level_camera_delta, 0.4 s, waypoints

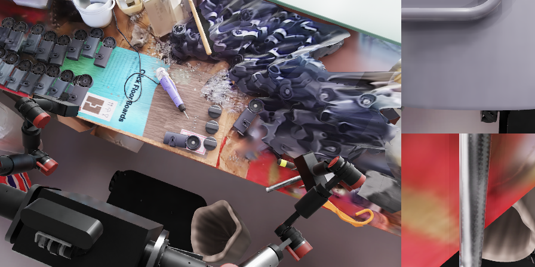R 389 1205 138, -8 100 -3, 34 0 -94, 70. L -539 1187 434, 11 94 33, 95 0 -33, 54. Camera 1304, 0 97 26, 100 0 0

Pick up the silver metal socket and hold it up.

R500500500500500500501 L522506498498501499459
